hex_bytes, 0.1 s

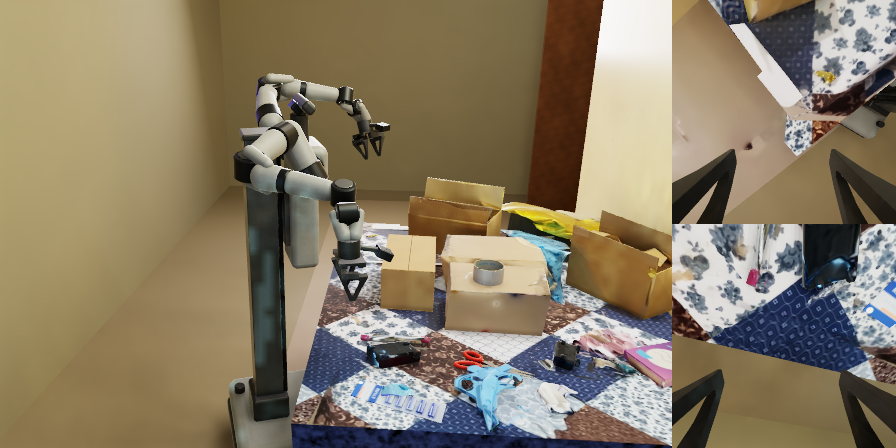R 32 702 1450, 1 100 -1, 18 -1 -98, 88. L 139 596 2404, 25 94 -24, -71 1 -70, 70. Base. Camera 878, 0 34 94, 100 0 0

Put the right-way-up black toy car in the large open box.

79984A8E87F17DF84C00D80080080080080080038D800800800
